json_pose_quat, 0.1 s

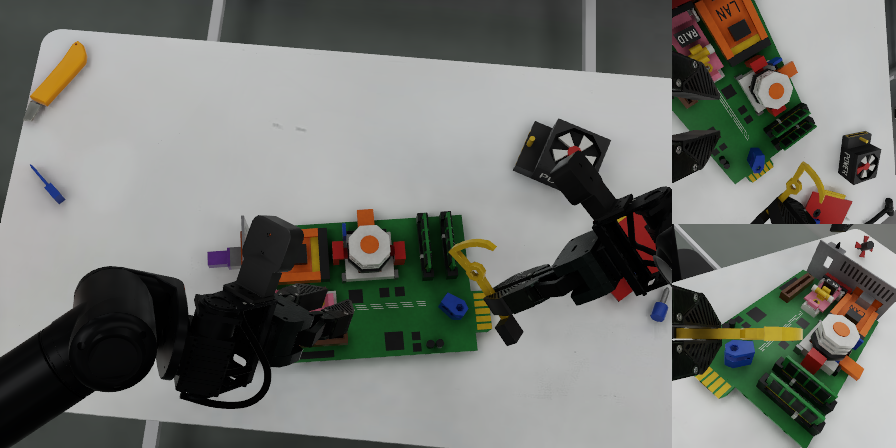R 383 -149 110, -21 63 -74, 69 -44 -57, 10. L 341 68 168, 39 -44 -81, -42 -87 27, 29. Camera 128 38 1158, 31 3 -95, 10 -99 0
{"right": {"position": [0.383, -0.149, 0.110], "rotation": [0.356, -0.849, -0.389, -0.039], "gripper": 0.010}, "left": {"position": [0.341, 0.068, 0.168], "rotation": [0.192, 0.935, -0.174, 0.243], "gripper": 0.029}}

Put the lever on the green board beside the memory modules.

{"right": {"position": [0.388, -0.116, 0.114], "rotation": [0.409, -0.852, -0.324, -0.044], "gripper": 0.000}, "left": {"position": [0.335, 0.044, 0.174], "rotation": [0.198, 0.944, -0.096, 0.246], "gripper": 0.028}}
